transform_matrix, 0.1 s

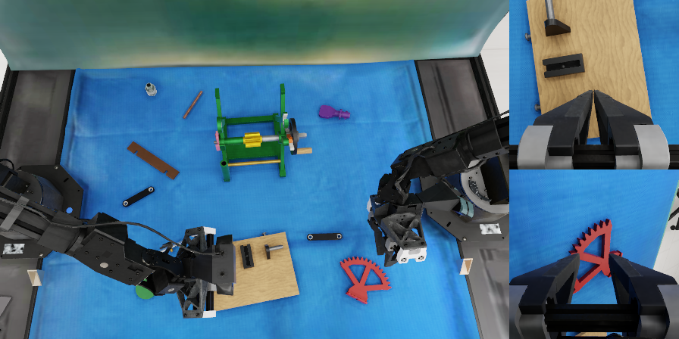R -122 -262 57, -60 -3 -80, -79 -7 60, 28. L -146 53 59, 0 -57 -82, -100 -1 0, 0. Camera -207 3 771, 36 -1 -93, -3 -100 0
right matrix: 0.073 -0.794 -0.603 -0.122 -0.997 -0.067 -0.032 -0.262 -0.015 0.604 -0.797 0.057; gripper: 0.028
left matrix: 0.004 -1.000 0.005 -0.146 -0.821 -0.006 -0.572 0.053 0.572 -0.002 -0.821 0.059; gripper: 0.000

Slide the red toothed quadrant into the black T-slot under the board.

right matrix: 0.231 -0.827 -0.513 -0.123 -0.969 -0.245 -0.041 -0.259 -0.092 0.506 -0.858 0.054
